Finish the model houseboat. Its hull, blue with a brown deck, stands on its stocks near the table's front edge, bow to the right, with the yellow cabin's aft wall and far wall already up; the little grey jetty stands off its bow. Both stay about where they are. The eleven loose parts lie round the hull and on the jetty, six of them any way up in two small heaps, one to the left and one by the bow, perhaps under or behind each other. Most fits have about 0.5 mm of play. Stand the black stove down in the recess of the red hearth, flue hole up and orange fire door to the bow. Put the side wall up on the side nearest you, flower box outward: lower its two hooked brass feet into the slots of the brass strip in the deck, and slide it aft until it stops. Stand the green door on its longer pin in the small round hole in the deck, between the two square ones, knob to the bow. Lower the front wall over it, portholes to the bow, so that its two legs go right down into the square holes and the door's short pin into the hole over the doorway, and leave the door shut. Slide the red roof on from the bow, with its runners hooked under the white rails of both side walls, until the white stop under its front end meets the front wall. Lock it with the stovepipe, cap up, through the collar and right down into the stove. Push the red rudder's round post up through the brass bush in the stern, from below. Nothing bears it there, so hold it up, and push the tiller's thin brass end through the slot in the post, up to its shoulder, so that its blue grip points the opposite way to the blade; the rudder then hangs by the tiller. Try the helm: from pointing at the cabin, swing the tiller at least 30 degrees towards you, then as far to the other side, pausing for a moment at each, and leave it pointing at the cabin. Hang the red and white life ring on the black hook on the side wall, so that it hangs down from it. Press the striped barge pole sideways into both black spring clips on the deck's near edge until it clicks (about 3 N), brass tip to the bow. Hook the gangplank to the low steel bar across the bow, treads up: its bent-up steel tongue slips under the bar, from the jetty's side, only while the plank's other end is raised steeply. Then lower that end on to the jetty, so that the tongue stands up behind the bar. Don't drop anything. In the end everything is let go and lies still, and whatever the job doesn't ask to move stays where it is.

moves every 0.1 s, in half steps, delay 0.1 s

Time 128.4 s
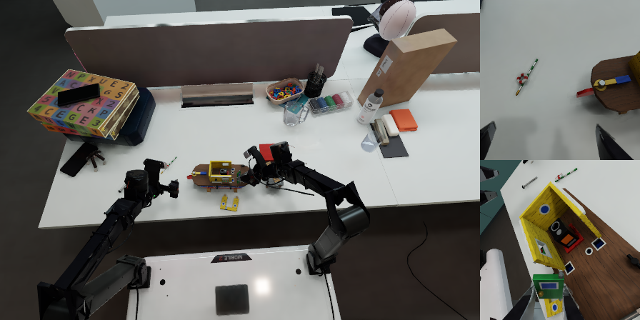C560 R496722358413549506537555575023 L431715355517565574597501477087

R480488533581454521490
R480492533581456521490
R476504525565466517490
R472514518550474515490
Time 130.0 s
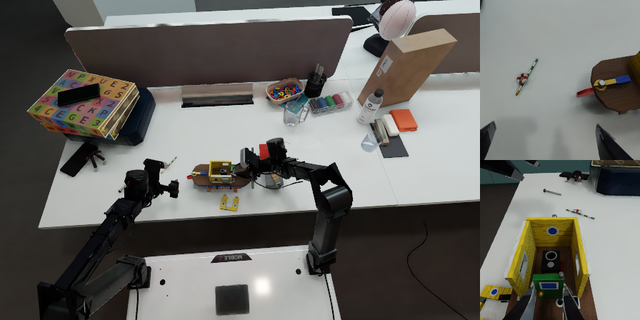C560 R490724366406534501501501600023 L431715355517565574597501477087

R502506499
R504512499504500499490
R504512499
R501512498
R502512499
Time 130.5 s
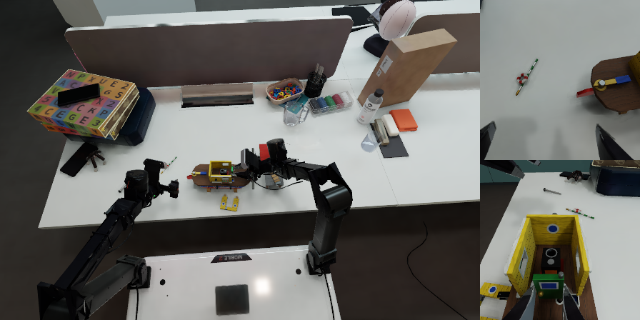C560 R490725366406534501501499600023 L431715355517565574597501477087

R502510499
R500508500
R500506500
R500506500
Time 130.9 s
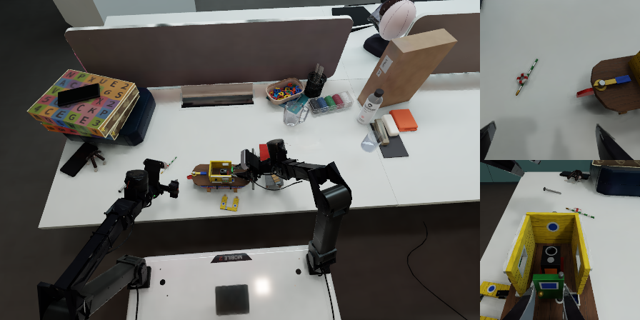C560 R490726366406533501501499600023 L431715355517565574597501477087

R502506499
R502506499
R500506500
R500504500
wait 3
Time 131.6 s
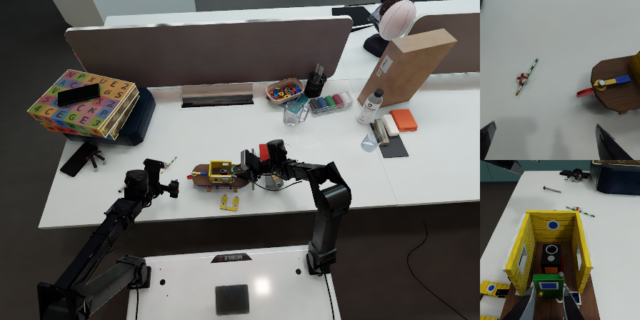C560 R490727366406534501501499600023 L431715355517565574597501477087

hold
R500506500498500501490
R500510500
R500508500
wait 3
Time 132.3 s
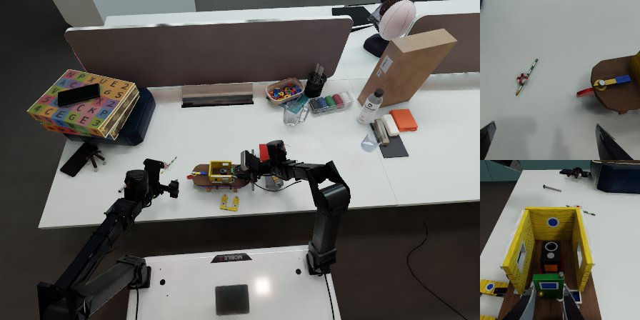C560 R490728366406534501501499600023 L431715355517565574597501477087

R500502500498500501514
R500502500498500501508
hold
hold
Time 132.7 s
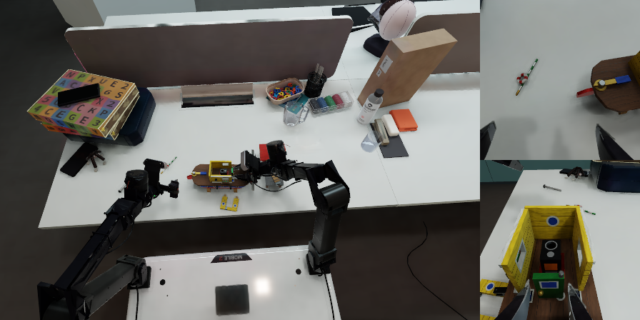C560 R490728366406534501501500600032 L431715355517565574597501477087

hold
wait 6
R526484495502498499500
R551472490503498497500
R538486444514490477509
